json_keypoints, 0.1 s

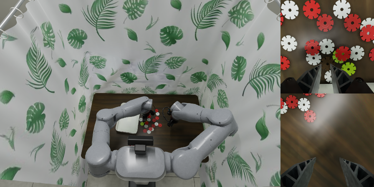R 346 -237 102, 0 0 -100, 71 -71 0, 40. L 420 -16 36, 1 -1 -100, -99 14 -1, 15. Camera -122 -12 1320, 52 3 -85, 3 -100 -1
{"right": {"points": [346.2, -237.0, 221.9, 325.3, -216.1, 101.8, 367.5, -258.3, 102.0]}, "left": {"points": [418.9, -14.8, 156.2, 403.1, -13.6, 36.0, 437.8, -18.6, 36.5]}}

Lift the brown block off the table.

{"right": {"points": [346.4, -237.0, 222.0, 325.5, -216.3, 101.9, 367.5, -258.3, 102.0]}, "left": {"points": [417.1, -11.3, 137.6, 401.8, -8.5, 17.4, 435.4, -14.6, 17.8]}}
